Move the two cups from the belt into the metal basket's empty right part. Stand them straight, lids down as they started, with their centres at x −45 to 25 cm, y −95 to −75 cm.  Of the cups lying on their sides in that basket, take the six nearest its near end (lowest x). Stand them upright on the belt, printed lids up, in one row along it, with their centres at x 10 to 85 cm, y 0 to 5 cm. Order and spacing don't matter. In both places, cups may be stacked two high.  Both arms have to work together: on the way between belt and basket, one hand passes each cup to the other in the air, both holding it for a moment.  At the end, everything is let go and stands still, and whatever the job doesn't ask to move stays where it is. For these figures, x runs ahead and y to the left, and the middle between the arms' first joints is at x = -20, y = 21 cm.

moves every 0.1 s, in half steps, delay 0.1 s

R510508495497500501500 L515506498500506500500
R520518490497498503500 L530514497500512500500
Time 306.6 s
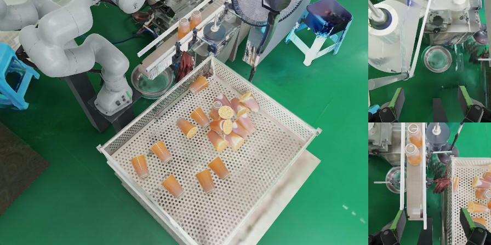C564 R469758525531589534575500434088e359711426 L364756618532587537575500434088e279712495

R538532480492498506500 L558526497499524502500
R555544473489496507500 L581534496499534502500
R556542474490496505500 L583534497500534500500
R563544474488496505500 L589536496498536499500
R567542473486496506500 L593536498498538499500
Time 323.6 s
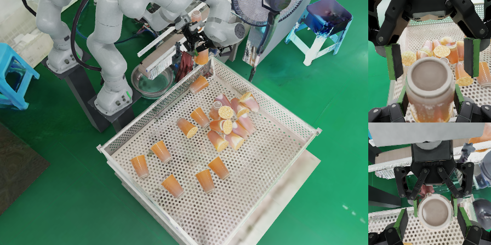C564 R515808520457577547578505563081e439697486 L518820517555550433422500437072e385724547

R495516515507502492500 L496498501
R498512514508502494500 L494500500
R498508512508502494500 L494500500
R499506510508500494500 L494500500
R499506510506500494500 L494500500
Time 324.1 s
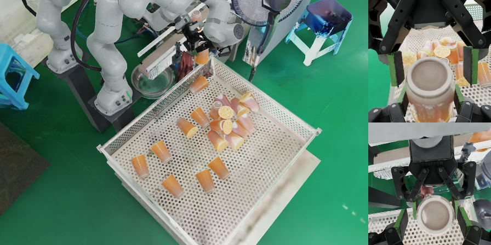C564 R515809521457577547578505563081e439698486 L519819517555550433423500437072e385724547

R500506508506500494500 L494500500
R500506508506500494500 L494502500
R500506508506500494500 L494502500
R500506508506500494500 L494502498
R500506508506500494500 L494502498
R498506508506500494500 L494502498
R496504507504502495500 L494502498
R496500505 L494502498
R497496503 L494502498
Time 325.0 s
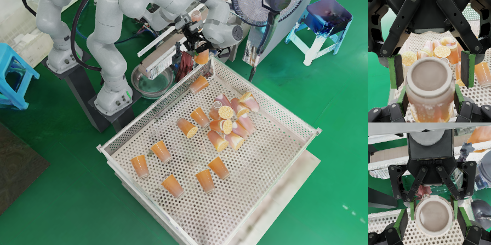C564 R515811521459577549578501563081e439698486 L519819517555550433423500437072e385724547

R497492503 L494502498
R497492503 L494500498
R497492503
R497492503
R495492503
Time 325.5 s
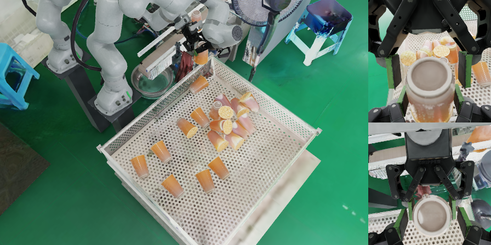C564 R515811522460577549578501562081e439698486 L518820517554550433422499437072e385723547

R496492501
R496492501
R496490499
R496490499
R496490499
R496490501
R496490501
R494492500
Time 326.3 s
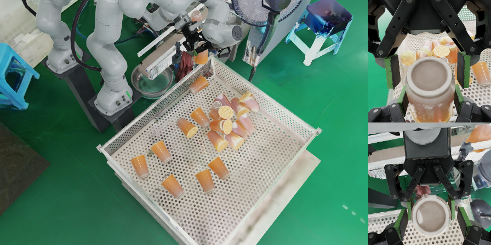C564 R515811522460577549578501562081e438697486 L518819517554550433422499437072e385723547

R494494500
R496496499
hold
hold
hold
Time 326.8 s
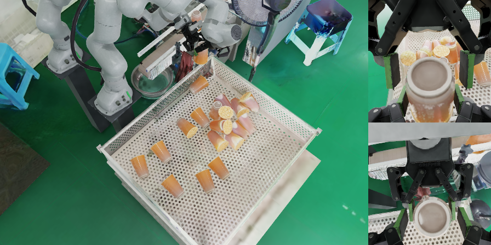C564 R514810522460577550578500562081e437697486 L518819517554550433422499437072e385723547

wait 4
R500500500500498500460
R500500500500498500460
R500500500500500500460
R500500500499500502460
R500500500500500500460
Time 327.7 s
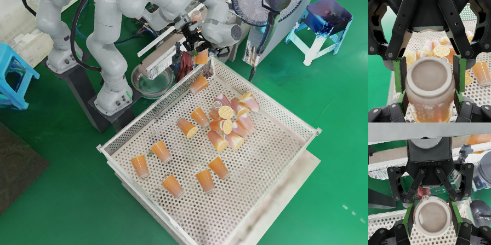C564 R514810522460577550578500562064e437697486 L518819517554550433423500437072e385723547

R500500500500500500460
R500500500500500500460
hold
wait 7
L500500500500502500517
L500500500500502500517
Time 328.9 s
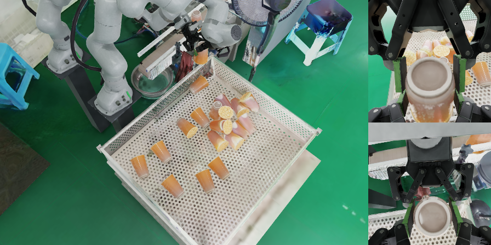C564 R514810522460577550578500562064e437697486 L518819517554550433422500437072e385723547

L500500500500502500517
L501502503500502500510
R501496503 L500512506
R503492503 L500518508
R503492503 L500520506
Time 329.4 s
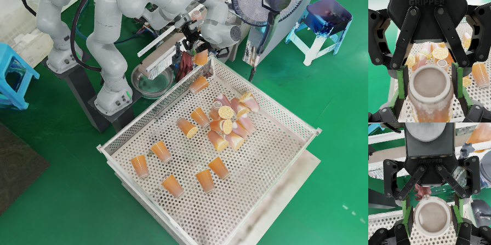C564 R514811521461577550578500562064e437697486 L518817516554549431421500438088e384722547

R503492503 L500520506
R503492503 L500520506
R503492503 L500520506
R503492503 L500520506
R510482495 L493510517
R517472486 L486500525
R530466463501506503490 L472480542
R542462440501514504490 L460460554
R536470440499514504490 L458458546
